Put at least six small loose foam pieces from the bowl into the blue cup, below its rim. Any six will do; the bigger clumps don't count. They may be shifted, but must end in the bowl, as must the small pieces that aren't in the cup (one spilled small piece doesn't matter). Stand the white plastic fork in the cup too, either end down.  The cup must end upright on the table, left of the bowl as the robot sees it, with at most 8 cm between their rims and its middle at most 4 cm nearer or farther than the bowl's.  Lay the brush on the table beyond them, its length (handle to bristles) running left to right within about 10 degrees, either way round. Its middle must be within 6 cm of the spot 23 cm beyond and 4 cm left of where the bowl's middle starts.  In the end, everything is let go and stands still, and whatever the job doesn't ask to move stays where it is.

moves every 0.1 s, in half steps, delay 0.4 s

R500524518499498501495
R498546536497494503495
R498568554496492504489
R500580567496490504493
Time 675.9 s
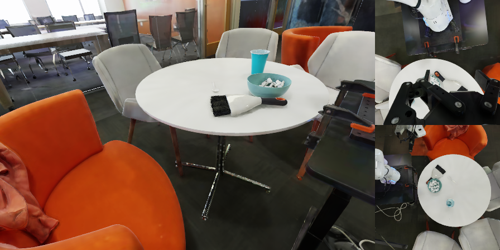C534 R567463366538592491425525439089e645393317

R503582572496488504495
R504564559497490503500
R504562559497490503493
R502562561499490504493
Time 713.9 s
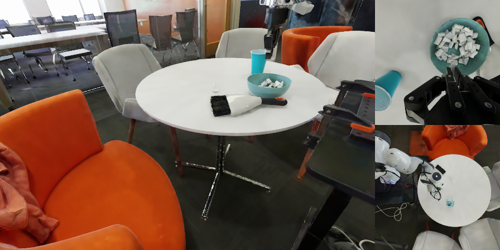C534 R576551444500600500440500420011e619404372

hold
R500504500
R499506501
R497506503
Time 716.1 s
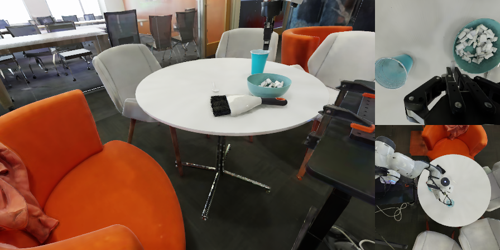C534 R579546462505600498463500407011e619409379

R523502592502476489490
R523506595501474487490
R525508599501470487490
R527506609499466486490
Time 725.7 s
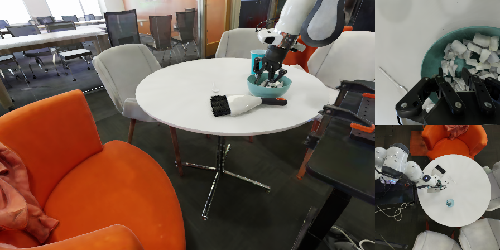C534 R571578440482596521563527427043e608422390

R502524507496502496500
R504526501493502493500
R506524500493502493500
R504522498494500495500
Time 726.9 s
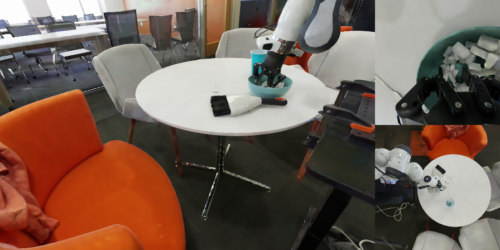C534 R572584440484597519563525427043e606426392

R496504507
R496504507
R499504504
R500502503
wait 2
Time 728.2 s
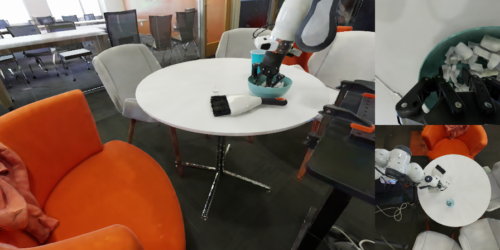C534 R571584441485597518563524426043e607426393

hold
R503502500
R501504501
R501504501500500500460
R501502501501500501460
R500502500501500501460
R500500500501500501468
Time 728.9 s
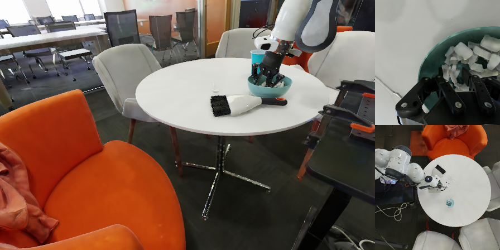C534 R571584441485597518564523427043e607426393

R500500500501500501470
R500500500501500501471
R500500500501500501471
hold
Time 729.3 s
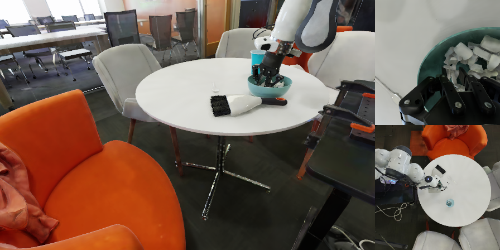C534 R571585441485597518564523427031e607427393

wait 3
R501478499
R501456499
R503424497
R503396497
R510360495496500496490
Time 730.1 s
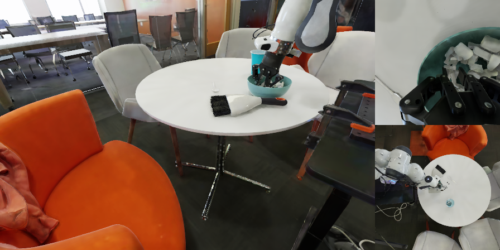C534 R571585441484597518564524427029e607426393

R518336495494500492490
R529332504482498481490
R540342509473498471490
R539372508470498468490
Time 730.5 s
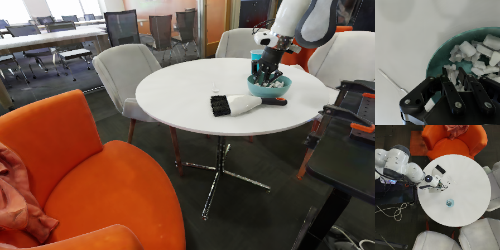C534 R569579442483597519563526426028e611422391

R527396508473498471490
R513436501480498480490
R507466493488500489490
R506484490493500493490
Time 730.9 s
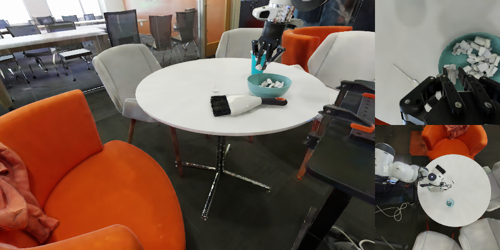C534 R570558445490599510564514424028e626410383

R509490490494500495490
R508490491496500496490
R507488493
R507488493
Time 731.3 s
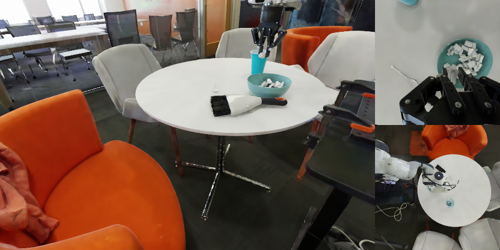C534 R572549447498600502565503424028e629406378

R507488493
R507488493
R507488493
R507488493
R505488494
R504488498
R503490500
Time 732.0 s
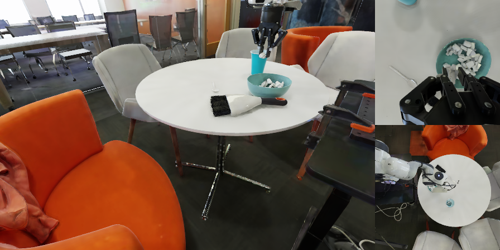C534 R572549446499600501566502425028e629406378

R503492500
R503494500
R503496500
R503496500
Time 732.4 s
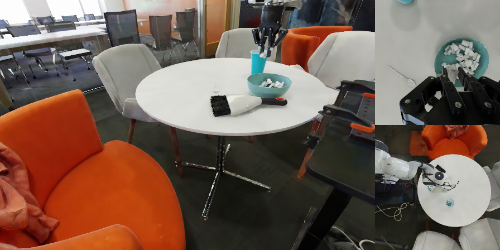C534 R573549446500600500565500424028e629406378

R501496499
R501496499
R501496499
R501496499
R501496499
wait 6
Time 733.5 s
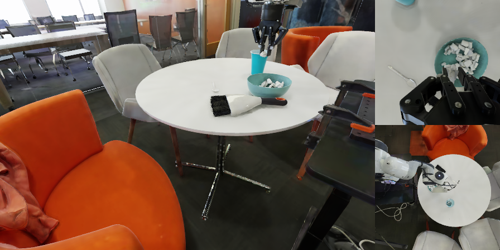C534 R573548446500600500565500424027e629406378

R509500524501494499490
R516498549503490497490
R523496576505484497490
R527498599508482494490
R528504610508478494490
R526512616508478494490
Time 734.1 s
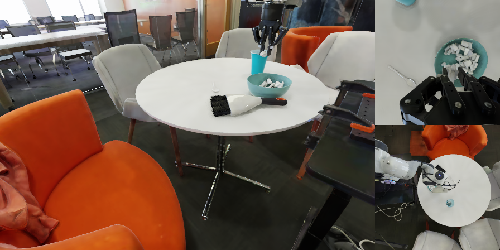C534 R573547446500600500566500425027e629405377

R523518616507478493490
R524520618507478493490
R523520619507476493490
R523520619507476493490
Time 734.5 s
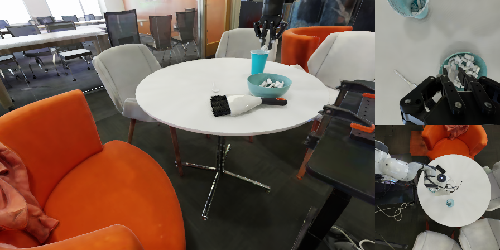C534 R577544457502600504573501431027e630407379

R523520619508476494490
R525524620509476492490
R526526619508476491490
R526528616508478491490
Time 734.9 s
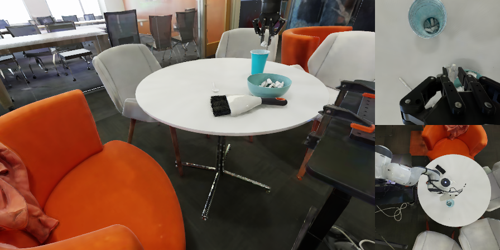C534 R581542471504600508580501440027e631411385

R522552602507482493490
R518572588505486494490
R513574564502490494490
R504580546502494494490
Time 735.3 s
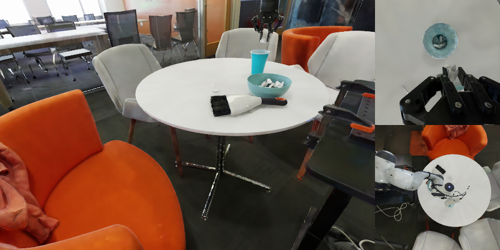C534 R584541486506599512586501449027e632416390

R501578535504496496490
R498574530504496496490
R498566530505498497490
R498560530505498497490
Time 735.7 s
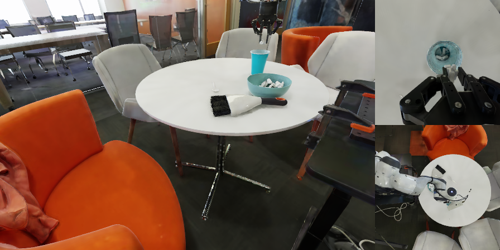C534 R587545495506599514589501455027e633422395

R499556528507498498490
R500552527507500498490
R499550526507500498490
R500548524507500495490
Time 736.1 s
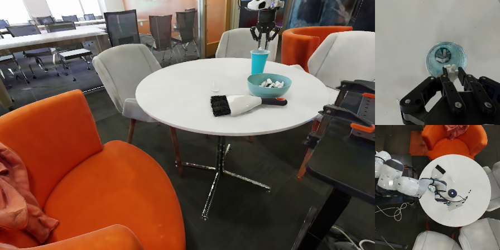C534 R588553496507599512590500456027e632427399

R497548524507500495490
R497546524507500495490
R496540523507500498490
R499536523507500498490
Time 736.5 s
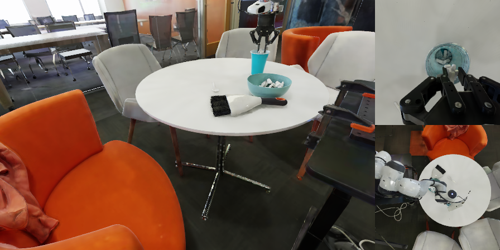C534 R588557497506599512590500456027e632430401

R500532521508500497514
R501530520508500497512
R501528520508500497512
R500530518505502497506
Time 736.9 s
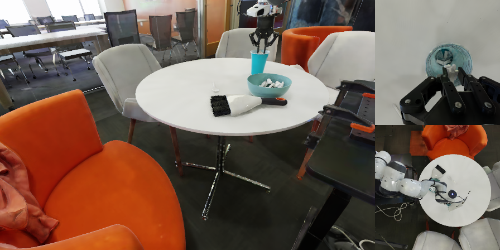C534 R587559497506599512590500456027e631431402

R500530518505502497500
R500530518505502497500
R500530516505502497500
R500530516505502497500
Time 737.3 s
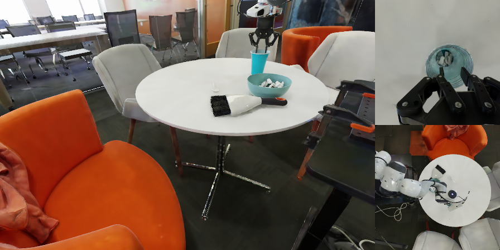C534 R588559497506599513590500457039e632431402

R500530516505502497500
R500530516505502497500
R500530516505502497500
R498528514505500497500
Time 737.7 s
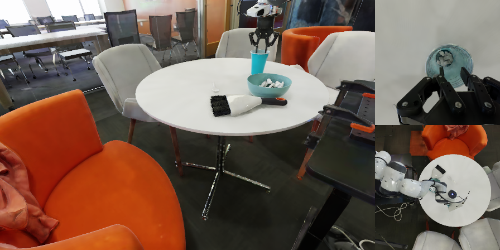C534 R588559498506599513590500457039e631432402

R497520513
R498510509
R501500508
R502496507
R503496505
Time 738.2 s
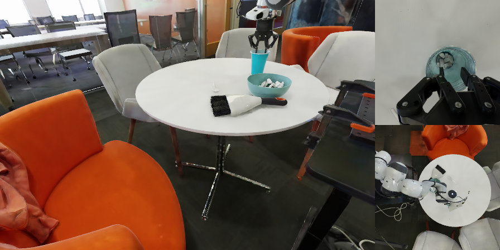C534 R588562499508599514590499456039e631433403

R503498503
hold
hold
hold
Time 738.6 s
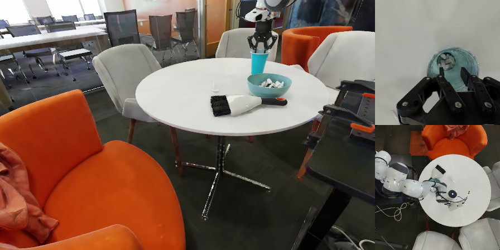C534 R587563499508599515590499457039e630434403

hold
R500470500
R500440500
R477410490499496501500
R454388473494492500500
R432410453489488501507
R420442440486484501507
R415476436485480502506
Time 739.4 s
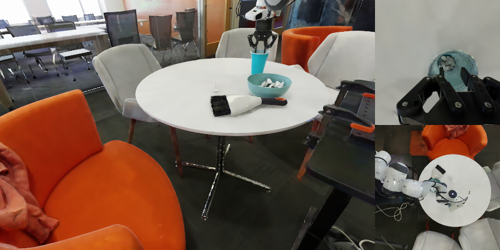C534 R587560501508598517590500457039e630433403

R437496442485484502500
R439510446485484502500
R436520446485484502500
R424528447483482504500
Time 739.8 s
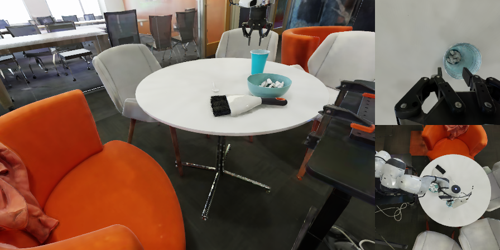C534 R577549499507598517592500461046e628429400

R436524454485484502500
R432528459486484504500
R430532462486484504500
R422536461485482505500
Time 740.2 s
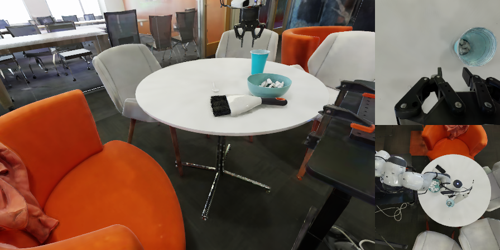C534 R566550493506599515595499467046e624429400

R437530469486486504500
R434532469486484504500
R431534469485484502500
R423538467485482502500
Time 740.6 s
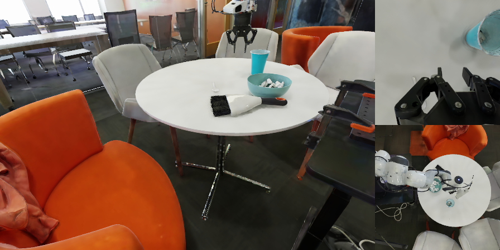C534 R558554489504599512596499473046e621432401

R434530472487486502500
R430534470487484502500
R430536470487484502500
R424540468486482504500
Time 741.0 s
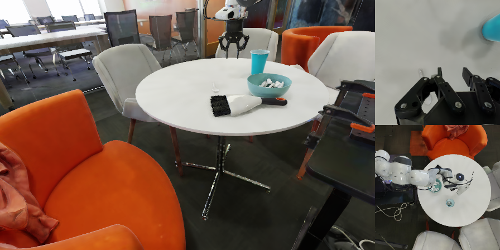C534 R547560484503600509598499480046e616437402

R437534474487484502500
R449546479487486502500
R461554484487490502500
R468558488490490502500
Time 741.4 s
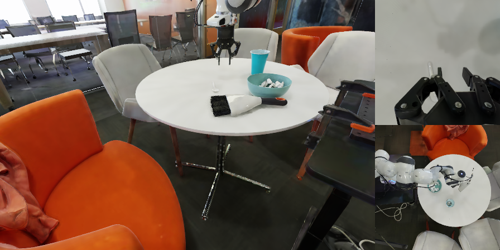C534 R537566479502600506599499487046e611443404

R472556489490492502500
R477544493493492502500
R486534498494494500500
R492526503496494502500
